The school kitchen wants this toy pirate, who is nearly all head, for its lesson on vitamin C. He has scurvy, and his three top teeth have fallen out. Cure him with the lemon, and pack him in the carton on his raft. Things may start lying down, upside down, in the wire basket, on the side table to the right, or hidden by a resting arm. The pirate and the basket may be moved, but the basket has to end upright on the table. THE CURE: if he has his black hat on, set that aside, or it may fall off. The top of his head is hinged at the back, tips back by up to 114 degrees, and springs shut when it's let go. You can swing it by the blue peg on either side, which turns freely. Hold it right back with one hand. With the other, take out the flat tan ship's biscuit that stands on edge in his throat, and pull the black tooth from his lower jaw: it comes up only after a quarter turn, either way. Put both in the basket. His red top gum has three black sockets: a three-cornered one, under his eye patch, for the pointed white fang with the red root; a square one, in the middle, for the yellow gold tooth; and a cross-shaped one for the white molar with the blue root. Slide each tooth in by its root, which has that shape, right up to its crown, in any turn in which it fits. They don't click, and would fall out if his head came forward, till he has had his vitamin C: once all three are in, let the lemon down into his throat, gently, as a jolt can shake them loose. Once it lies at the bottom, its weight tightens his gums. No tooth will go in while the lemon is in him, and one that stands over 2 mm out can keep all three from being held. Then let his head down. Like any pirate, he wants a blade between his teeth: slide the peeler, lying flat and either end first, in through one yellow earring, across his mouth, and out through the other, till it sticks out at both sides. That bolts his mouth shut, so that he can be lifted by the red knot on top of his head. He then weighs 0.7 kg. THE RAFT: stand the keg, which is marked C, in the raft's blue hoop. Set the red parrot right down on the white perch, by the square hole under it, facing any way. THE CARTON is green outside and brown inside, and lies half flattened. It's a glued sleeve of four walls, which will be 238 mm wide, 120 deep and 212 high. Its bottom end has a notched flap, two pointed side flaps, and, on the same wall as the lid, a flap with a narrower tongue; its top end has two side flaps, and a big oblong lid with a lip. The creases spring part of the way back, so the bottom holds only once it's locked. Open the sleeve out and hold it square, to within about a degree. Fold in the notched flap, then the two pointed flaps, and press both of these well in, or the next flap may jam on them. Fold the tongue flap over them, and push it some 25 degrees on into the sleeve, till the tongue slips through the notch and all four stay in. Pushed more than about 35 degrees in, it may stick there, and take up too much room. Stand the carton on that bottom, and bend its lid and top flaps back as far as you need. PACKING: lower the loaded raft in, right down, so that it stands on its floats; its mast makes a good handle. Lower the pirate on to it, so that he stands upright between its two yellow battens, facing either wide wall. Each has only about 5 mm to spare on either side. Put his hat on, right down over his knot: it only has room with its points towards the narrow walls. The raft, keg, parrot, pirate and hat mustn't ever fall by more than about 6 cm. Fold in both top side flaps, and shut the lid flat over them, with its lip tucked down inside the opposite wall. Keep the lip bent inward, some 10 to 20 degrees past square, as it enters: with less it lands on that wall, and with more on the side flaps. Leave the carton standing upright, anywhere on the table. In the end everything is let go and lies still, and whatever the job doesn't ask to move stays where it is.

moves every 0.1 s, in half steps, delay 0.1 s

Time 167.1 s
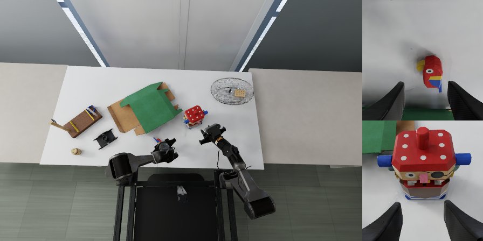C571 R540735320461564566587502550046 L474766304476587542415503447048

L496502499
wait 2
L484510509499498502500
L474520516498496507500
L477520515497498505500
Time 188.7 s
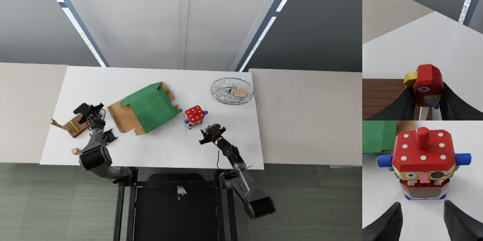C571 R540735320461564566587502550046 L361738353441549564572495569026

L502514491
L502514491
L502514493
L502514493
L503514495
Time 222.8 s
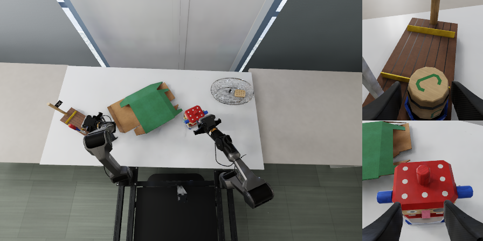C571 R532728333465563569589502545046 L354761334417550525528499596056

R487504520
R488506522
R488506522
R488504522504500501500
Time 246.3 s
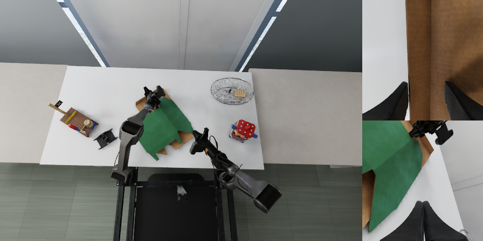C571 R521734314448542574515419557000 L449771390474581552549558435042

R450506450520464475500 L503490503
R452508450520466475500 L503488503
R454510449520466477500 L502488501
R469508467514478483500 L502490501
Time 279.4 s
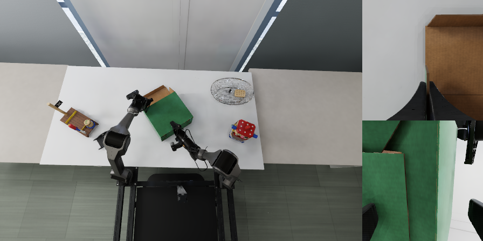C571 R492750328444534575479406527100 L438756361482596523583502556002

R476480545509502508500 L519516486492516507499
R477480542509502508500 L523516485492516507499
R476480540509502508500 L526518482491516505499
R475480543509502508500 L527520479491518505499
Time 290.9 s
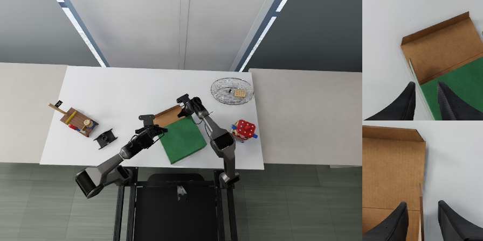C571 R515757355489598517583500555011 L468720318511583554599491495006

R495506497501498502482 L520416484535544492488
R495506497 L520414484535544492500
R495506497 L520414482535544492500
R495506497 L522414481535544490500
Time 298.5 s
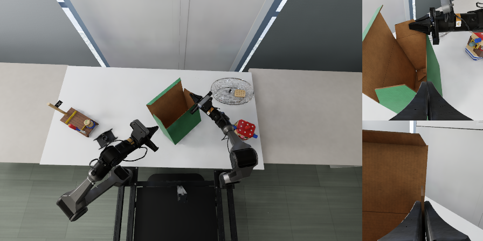C571 R517709365429506570569488571003 L476685307562549561570500429000

R506486505 L499480504505498494500
R505490503 L499480504505498494500
R504492501 L499480504505498494500
R504492501 L499480504507498494500
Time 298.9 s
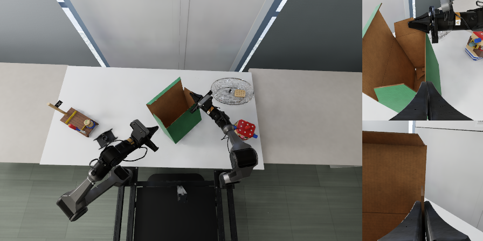C571 R517708365430505571570489570003 L476685307562549561570500429000

R504492501 L499480504505498494500
R504492501 L499480504505498494500
R504492501 L499480504505498494500
R502492501 L499480504507498494500
R502492501 L499480504507498494500
R502492499 L497480505505498494500
R502492499 L499480504505498494500
R502494499 L499480504507498494500
R502494499 L499480504505498494500
R502494499 L499480504505498494500
R500494500 L499480504507498494500
R500494500 L499480504507498494500
R500494500 L497480505505498494500
R500498500501500502509 L499480504505498494500
R500502500 L499480504507498494500
R513502488 L499480504505498494500
R524504474 L499480504505498494500
R533506463 L499480504507498494500
R531508455 L499480504507498494500
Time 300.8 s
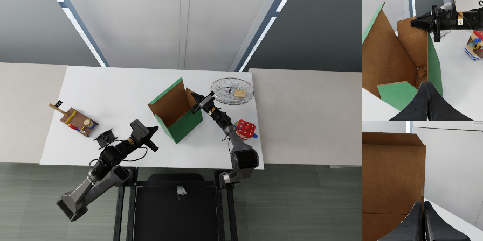C571 R521708363431505572572490569003 L476685307562549561570500429000

R528510452 L497480505507498494500
R528512452 L499480504505498494500
R528516452 L499480504507498494500
R528518452 L499480504505498494500
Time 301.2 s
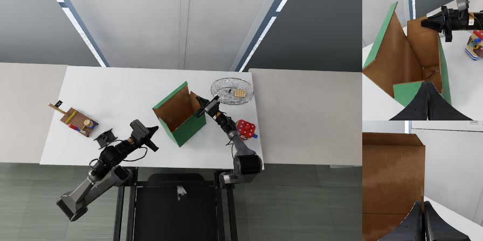C571 R527708357431504573572490569003 L476685307562549561570500429000

R524520455 L497480505505498494500
R519518459 L497480505507498494500
R514518464501494498500 L499480504507498494500
R505514474501494496500 L499480504505498494500
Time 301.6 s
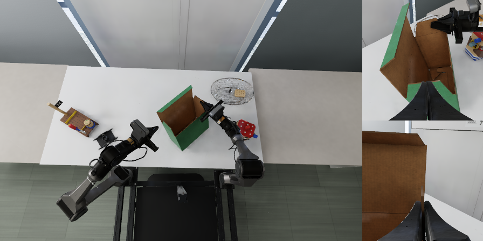C571 R533710352431504572572490569003 L476685307562549561570500429000

R503514476 L499480504505498494500
R504516478 L499480504507498494500
R506518477 L499480504507498494500
R504520478 L499480504505498494500
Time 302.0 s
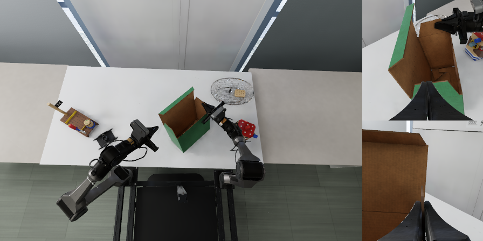C571 R534710350431503572571489569003 L476685307562549561570500429000

R505520475 L499480504505498494500
R504522478 L499480504505498494500
R501522481 L499480504507498494500
R496520487 L499480504507498494500
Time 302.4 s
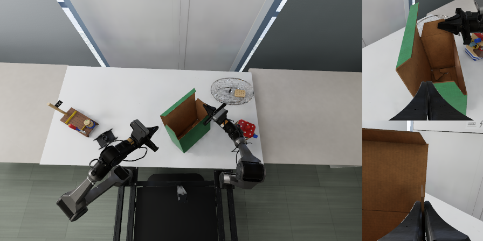C571 R536710348431502572571489569003 L476685307562549561570500429000

R495520489 L497480505505498494500
R495520489 L499480504505498494500
R495520489 L499480504507498496500
R495520489 L499480504505498494500
R495520489 L499480504505498494500
R495520489 L499480504505498494500
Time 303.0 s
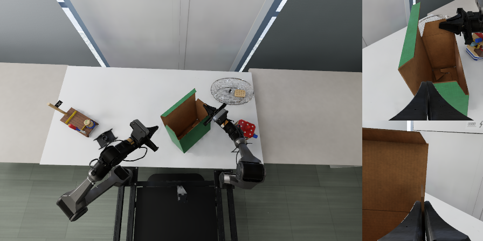C571 R536710348430502572571489569003 L476685307562549561570501429000

R493520490 L501480502505500494500
R494518493 L501480504505500494500
R494516495 L501480502505500494500
R497516497 L501480504505498494500
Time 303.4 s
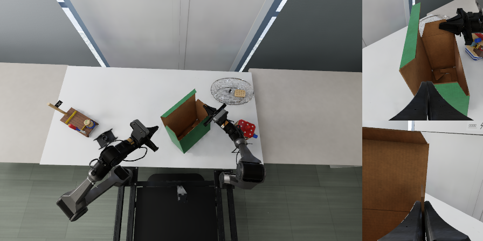C571 R536710347430502571571488570003 L476685307562549561570500428000

R497516497 L499480504505498494500
R495516497 L499480504505498494500
R495516497 L499480504505498494500
R495516497 L499480504505498494500
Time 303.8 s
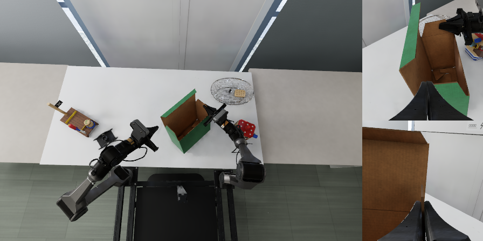C571 R536710347430502571571488570003 L476685307562549561570500429000

R497516497 L499480504505498494500
R497516497 L499480504505498494500
R497516497 L499480504505498494500
R497516497 L499480504505498494500
R497516497 L501482502505498494500
R498516499 L501486502505498496500
R498516499 L499490502
R497516497 L499492502
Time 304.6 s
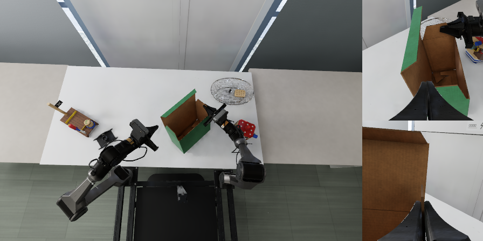C571 R536710347430502571571488570003 L476684308562548563571500430000

R498516499 L500492500
R498516499 L502492499
R498516499 L502492499
R497516497 L502492499
R497516497 L501492498
R498516499 L501492498
R498514499 L502494499
R498514499 L502494499
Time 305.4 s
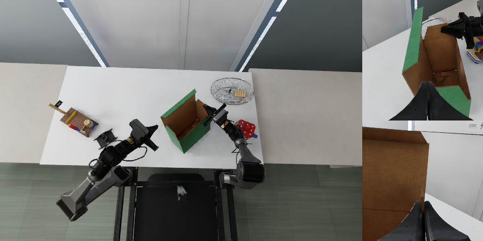C571 R536710347430502571571488570003 L476684308562547563571500430000

R498516499 L502492499
R483508513501500502490 L500494500
R469502528503500503498 L499494498
R458500542506500507498 L500494500
R463498551506502507498 L500494500
R477500542506504505498 L500494500
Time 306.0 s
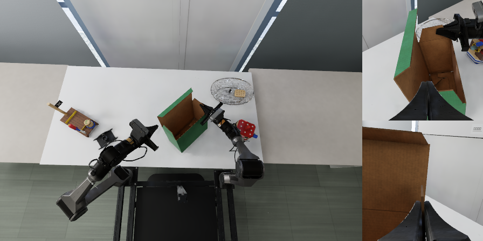C571 R529710350428498570569487571002 L476684308562547563571500430000

R483500541506504505498 L501494498
R484502538504504505498 L501494498
R484504538506504505498 L500494500
R490504530503504503498 L500494500
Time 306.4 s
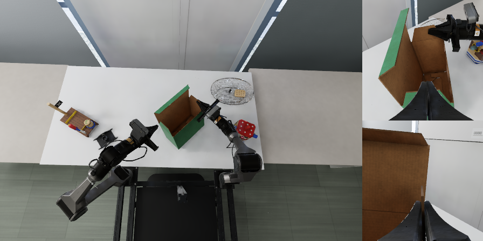C571 R526710354428495569569487571003 L476684308562547563571500430000

R491504528 L500494500
R491506526502504501498 L501494498
R491508526 L501494498
R491508528502504501498 L500494500
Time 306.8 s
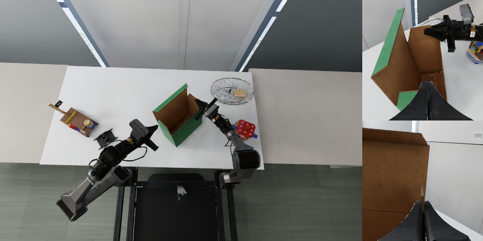C571 R523710357428493569570487571003 L476684308562547563571500430000

R491508528 L500494500
R491508526502504501498 L500494500
R496510522 L499494498
R499508517 L501494498
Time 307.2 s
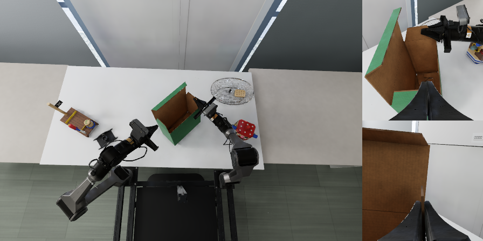C571 R522710358428491569570486570003 L476684308562547563571500430000

R503508516500504500514 L500494500
R503508516499504498508 L500494500
R502508514499504498505 L500494500
R502502514 L501494498
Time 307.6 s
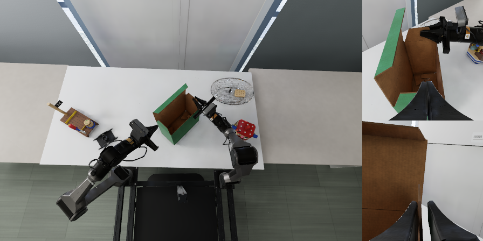C571 R522712359429493570570486570011 L476684308562547563571500430000

R501496512 L500494500
R503494510 L500494500
R503492510 L500494500
R503492510 L501494498
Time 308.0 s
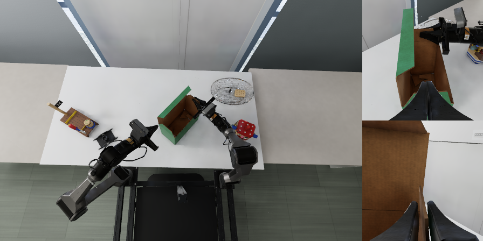C571 R522713359428493570570486570011 L476684308562547563571500430000

R503492510 L502494499
R503492510 L500494500
R503492510 L500494500
R503492510 L500494500
R503492510 L500494500
R502492508 L501494498
R502494506 L501494498
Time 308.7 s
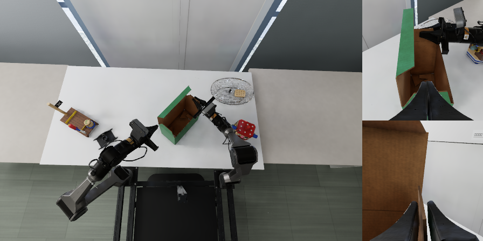C571 R522713359429493570570486570011 L476684308562547563571500430000

R502492506 L500494500
R501492504 L500494500
R501494504 L500494500
R501494504 L501494498
R501494504 L501494498
R501494504 L500494500
R502494506 L500494500
R501494504 L500494500
R501496504 L500494500
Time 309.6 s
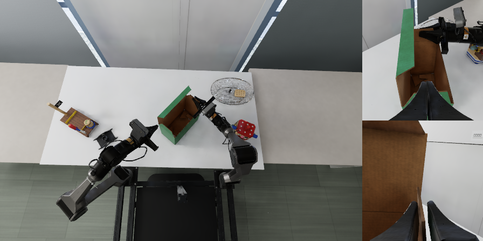C571 R522712360429492570570486570011 L476684308562547563571500430000

L501494498
L501494498
L500494500
L500494500
R502498501501500502489 L508518512498486501500
R502498499501498502489 L518542524492470502500
L522560537488458503500
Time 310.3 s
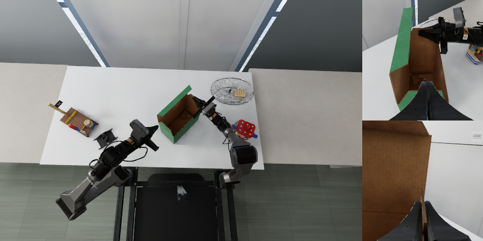C571 R522712360429492570570486570003 L477685308559547565575499434000

L521574544487452506500
L524578551488458508500
L527576555490464507500
L522560546494478508500
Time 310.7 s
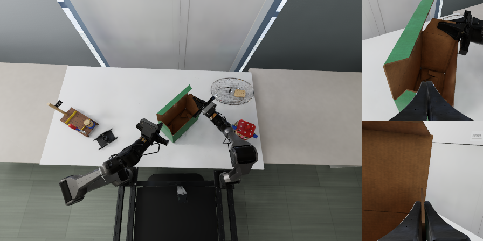C571 R522712360429492570570486570003 L482697317539554574589498455000

R506498505490500509498 L515548552497488505500
R509498510480500518498 L510538564
R512500513472498525498 L484524572
R513502515469498528498 L462514568
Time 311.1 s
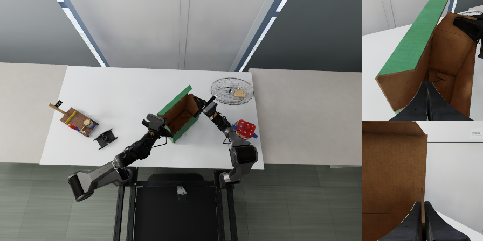C571 R523712361429492570571497571003 L483702326536555576591498459000

R513504515469500528498 L447512560501502504500
R513506515469500528498 L442516557
R515508514469500528498 L443530554
R515510514467500529498 L443540554499502504500
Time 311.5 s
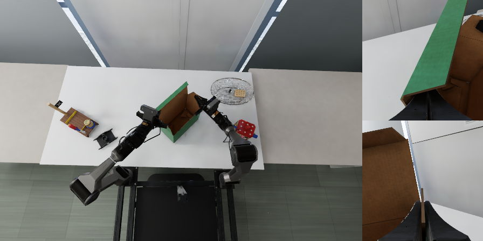C571 R525712364431492572569523569003 L472703337536554576591498459000

R515512514467500529498 L453552545
R513514515466500527498 L459560537
R509512510476500518498 L493530506
R506510507486500508498 L522498477
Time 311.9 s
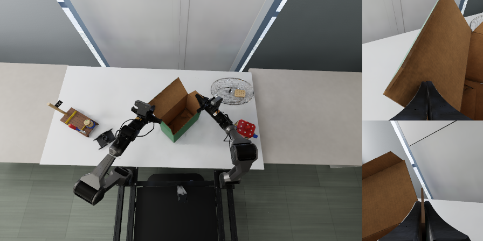C571 R527713365431493572564542565003 L467708343536554576591499458000

R503508503 L535482463
R502508501 L545472455492508509500
R502508501 L555470453484514511500
R502508501 L544480460484514511500
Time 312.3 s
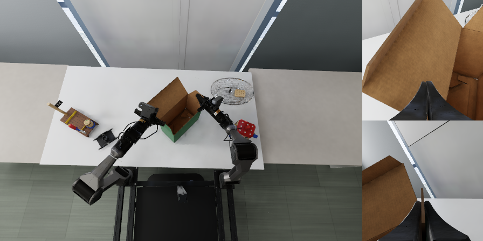C571 R527713366431493572563543564003 L474704336537558573589500455000

R502508499 L546498464479520514500
R502508499 L547514463473526521500
R500508500 L557518460468532524500
R500508500 L560516455466534525500
